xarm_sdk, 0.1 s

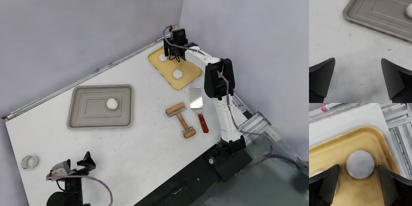R 640 -450 23, 73 -26 -63, -34 -94 0, 73. L 350 286 71, 95 -20 -24, -19 -98 7, 89. Camera 158 -2 759, 30 -20 -93, -55 -84 0
right.set_servo_cartesian([640.2, -449.6, 22.8, -179.9, -51.1, -19.8])
right.set_gripper_position(695)
left.set_servo_cartesian([349.7, 286.4, 70.8, 163.4, -75.3, 5.0])
left.set_gripper_position(850)

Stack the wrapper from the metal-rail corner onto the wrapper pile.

right.set_servo_cartesian([640.0, -453.4, 20.6, -180.1, -50.9, -20.4])
right.set_gripper_position(693)
left.set_servo_cartesian([349.8, 286.4, 71.0, 163.5, -75.3, 4.9])
